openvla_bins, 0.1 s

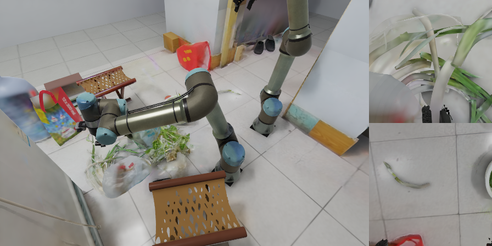R 315 -617 977, -10 52 85, -87 38 -33, 87. L -442 114 970, -11 68 72, -18 -73 66, 9. Camera 1014, 0 -67 -74

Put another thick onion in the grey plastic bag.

128 128 128 128 128 128 254 121 146 139 128 128 129 25
